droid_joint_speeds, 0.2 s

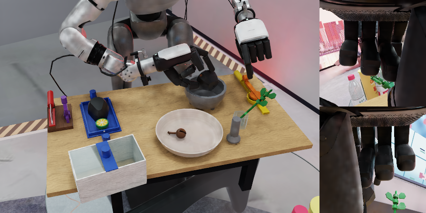R joints -44 -56 50 -14 -90 -4 -47, 131 98 291, 22 66 -71, -9 74 66, 46, tips 6 78 205, -10 178 199, -14 78 131, -32 79 122, -51 87 115. L joints 19 27 27 -25 72 -21 39, 170 235 302, 25 -24 -94, -81 48 -34, 28, tips -57 -96 195, -71 -170 185, -50 -79 119, -66 -78 108, -83 -83 96. Camera 949 -281 874, -76 22 -62, 28 96 0

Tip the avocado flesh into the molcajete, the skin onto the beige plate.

[-0.02, 0.28, 0.04, 0.62, -0.56, 0.41, -0.80, 0.68, 0.000, 0.000, 0.000, 0.000, 0.000, 0.000, 0.000, 0.000, 0.000, 0.000, 0.000, 0.000, 0.000, 0.000, 0.000, 0.00, 0.00, 0.00, 0.00, 0.00, 0.00, 0.00, 0.67, 0.000, 0.000, 0.000, 0.000, 0.000, 0.000, 0.000, 0.000, 0.000, 0.000, 0.000, 0.000, 0.000, 0.000, 0.000]
